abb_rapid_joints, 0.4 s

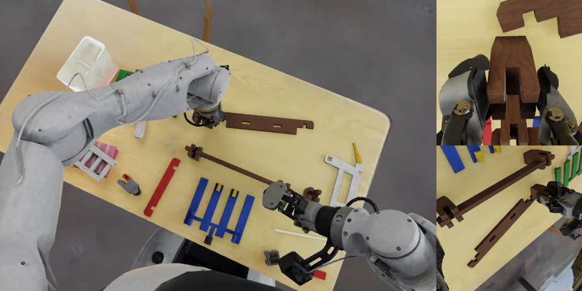R joints 26 -26 -31 -130 -105 -35 -21, 281 -69 243, -1 65 -76, 17 75 64, 120. L joints 18 -61 -5 -69 1 38 -68, 460 180 55, -2 -3 -100, 0 -100 3, 37. Camera 204 42 920, 22 9 -97, 39 -92 0
T_ROB_R: MoveAbsJ [25.7,-26.0,-31.0,-130.5,-105.3,-35.2,-20.6], vmax, fine, tool0;
T_ROB_R: g_MoveTo 119.6;
T_ROB_L: MoveAbsJ [17.8,-60.8,-5.0,-69.3,1.3,37.6,-68.4], vmax, fine, tool0;
T_ROB_L: g_MoveTo 36.7;

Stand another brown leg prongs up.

T_ROB_R: g_MoveTo 120.2;
T_ROB_L: MoveAbsJ [18.1,-62.1,-5.0,-66.8,1.3,36.4,-68.0], vmax, fine, tool0;
T_ROB_L: g_MoveTo 0.2;
